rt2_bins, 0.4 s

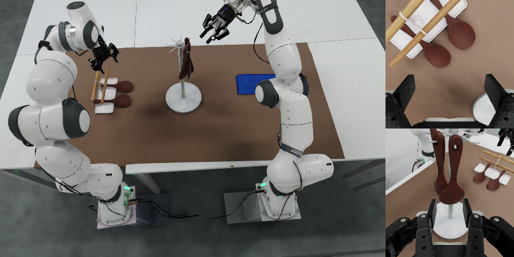R 591 -74 366, -53 71 -46, 80 60 2, 42. L 563 408 228, -3 -4 -100, 74 -68 0, 88. Camera -240 -7 1156, 43 1 -90, -3 -100 -2

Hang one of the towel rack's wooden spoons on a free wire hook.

0 128 128 128 128 128 128 134 145 120 65 133 123 204 0
